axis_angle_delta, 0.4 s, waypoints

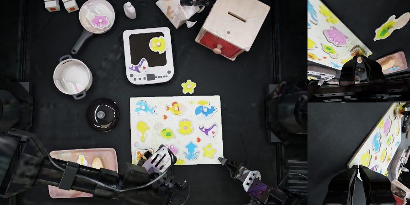R -152 -228 24, 39 63 -67, 36 57 74, 0. L -143 16 36, 18 18 -97, -78 63 -2, 9. Camera -12 3 677, 7 -2 -100, 1 -100 2

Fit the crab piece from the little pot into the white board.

right position: 0.3 -0.5 -0.7; rotation: -0.94 -0.12 -0.32 1.8
left position: 0.0 0.0 -0.7; rotation: 0.56 -0.65 0.51 0.5; gripper: 0.0
